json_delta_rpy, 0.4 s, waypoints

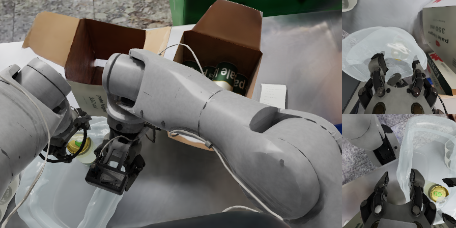R 312 111 181, -61 30 -73, 44 90 -1, 55. L 418 195 181, 0 1 -100, 74 -67 0, 69. Camera 180 7 912, 35 -4 -94, -12 -99 0

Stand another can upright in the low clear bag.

{"right": {"position": {"x": 10.7, "y": 0.7, "z": 35.3}, "rotation": {"roll": 0.4, "pitch": 0.0, "yaw": -0.2}, "grip": 0.47}, "left": {"position": {"x": 0.6, "y": 0.1, "z": 34.4}, "rotation": {"roll": 0.0, "pitch": 0.3, "yaw": -0.1}, "grip": 0.71}}
